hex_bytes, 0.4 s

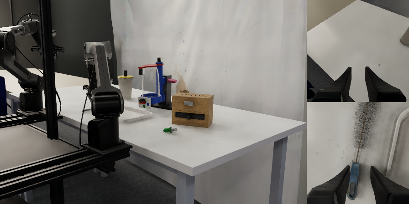R -269 319 1473, 0 97 23, 77 15 -62, 36. L -501 108 1586, 11 68 72, 98 3 -18, 25. Camera 349, 0 20 98, 100 0 0

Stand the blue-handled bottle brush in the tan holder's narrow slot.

7F57918027D183D928B3F800800800800800800BD6
